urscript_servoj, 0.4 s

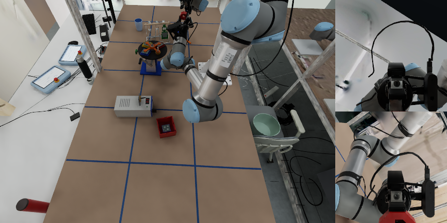R joints 30 -60 129 -42 109 -47, 300 18 517, 13 94 -31, 50 20 84, 64. L joints -33 -121 -100 -211 -109 -60, 302 52 507, -12 -94 31, -86 26 45, 46. Camera 377 1107 1048, 1 -55 -83, -100 -3 1
servoj([0.5269, -1.0428, 2.2528, -0.7357, 1.8988, -0.8153]) # right
rq_move(70) # right
servoj([-0.5803, -2.1058, -1.7531, -3.6794, -1.9086, -1.0521]) # left
rq_move(120) # left

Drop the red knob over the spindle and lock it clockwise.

servoj([0.5119, -1.0191, 2.2365, -0.7432, 1.8865, -0.8217]) # right
rq_move(69) # right
rq_move(237) # left
